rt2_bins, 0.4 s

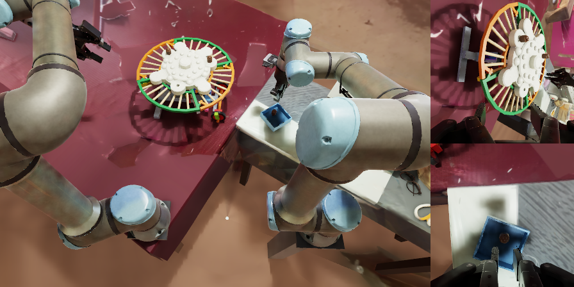R 464 -176 137, 0 -1 -100, 81 -59 0, 21. L 460 439 351, 0 -71 -71, 7 -71 70, 60. Camera -198 44 975, 47 3 -88, 3 -100 -1

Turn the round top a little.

0 134 149 150 128 128 137 194 128 128 128 128 128 128 78
